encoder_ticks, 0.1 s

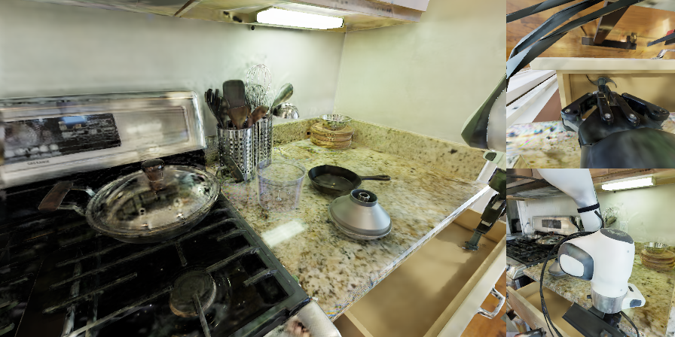R joints -22 25 -15 -147 45 164 -84, 282 -270 -59, -1 10 -99, -4 99 10, 12. Camera 202 502 355, 78 -42 -46, -47 -88 -1
1796,2333,1876,370,2565,3910,1096,12

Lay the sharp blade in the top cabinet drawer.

1796,2333,1876,370,2565,3910,1096,3
